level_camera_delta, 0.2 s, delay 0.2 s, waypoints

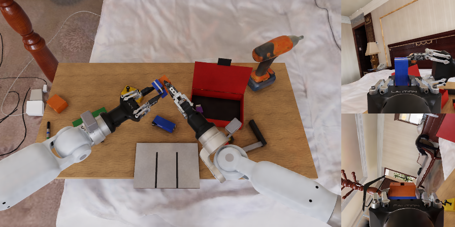R -12 637 465, -60 -12 79, 16 95 27, 60. L -42 648 456, 81 -3 59, 59 13 -80, 30. Camera 987, 0 87 50, 100 1 0

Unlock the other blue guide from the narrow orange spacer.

R499496500477509484488 L501499501524491516488
